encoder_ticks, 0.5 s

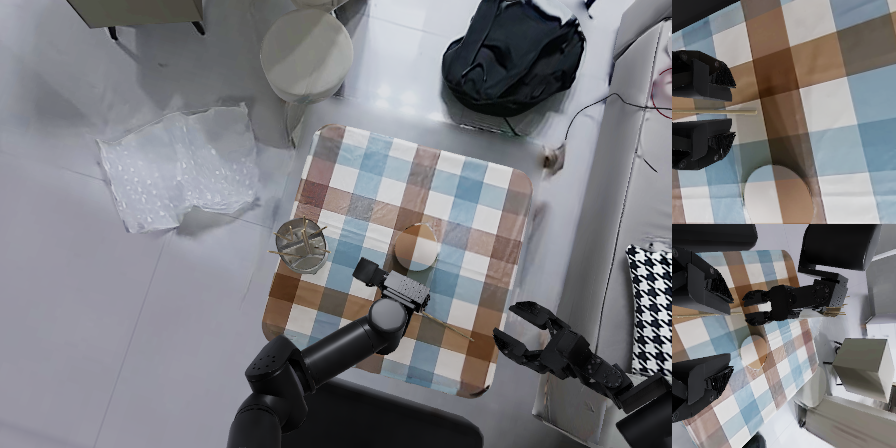R joints -43 -74 76 -114 -46 10 21, 385 -155 283, 28 71 -64, 93 -37 0, 48. L joints -26 10 -54 -69 134 -28 66, 375 20 66, -4 -18 -98, 98 -22 0, 21. Camera 289 194 1520, 15 4 -99, 28 -96 1
1554,1209,2908,756,1524,2166,2291,48,1748,2165,1428,1262,3573,1726,2804,21

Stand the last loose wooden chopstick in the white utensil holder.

1554,1209,2908,756,1524,2166,2291,49,1731,2161,1406,1290,3594,1729,2785,22
